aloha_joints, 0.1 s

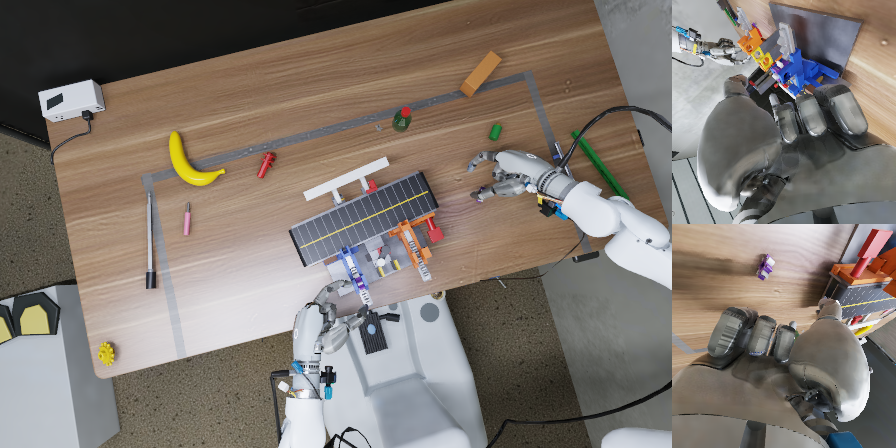R joints -37 -88 -40 -116 30 -16 10, 510 -267 119, -13 51 -85, -90 31 32, 53, tips -68 -134 231, -66 -198 231, -28 -145 132, -7 -147 129, 13 -153 122. L joints 106 36 3 -142 1 9 7, 342 69 182, 18 -89 -41, 90 32 -29, 46, tips -71 140 219, -72 197 221, -33 152 123, -12 154 120, 8 159 113. Camera 404 98 1133, 10 -3 -99, -28 -96 0
[1.848, 0.622, 0.046, -2.486, 0.024, 0.158, 0.128, 0.48, -0.071, 0.140, 0.219, -0.072, 0.197, 0.221, -0.033, 0.152, 0.123, -0.012, 0.154, 0.120, 0.008, 0.159, 0.113, -0.650, -1.541, -0.702, -2.020, 0.525, -0.280, 0.173, 0.56, -0.068, -0.134, 0.231, -0.066, -0.198, 0.231, -0.028, -0.145, 0.132, -0.007, -0.147, 0.129, 0.013, -0.153, 0.122]

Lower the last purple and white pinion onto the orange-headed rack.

[1.848, 0.622, 0.046, -2.486, 0.024, 0.158, 0.128, 0.50, -0.071, 0.140, 0.219, -0.071, 0.197, 0.221, -0.033, 0.152, 0.123, -0.012, 0.154, 0.120, 0.008, 0.159, 0.113, -0.776, -1.542, -0.606, -1.984, 0.544, -0.296, 0.163, 0.58, -0.068, -0.134, 0.231, -0.066, -0.198, 0.231, -0.028, -0.145, 0.132, -0.007, -0.147, 0.129, 0.013, -0.153, 0.122]
